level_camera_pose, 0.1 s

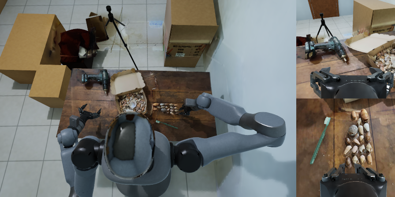R 237 1163 315, -34 94 2, 6 0 100, 25. L -376 1055 330, 22 58 79, 96 3 -29, 103. Camera 1211, 0 94 34, 100 0 0
R559791329466594502506500600025 L406764332522558579596503471103

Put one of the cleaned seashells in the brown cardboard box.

R558793328466594503506499600024
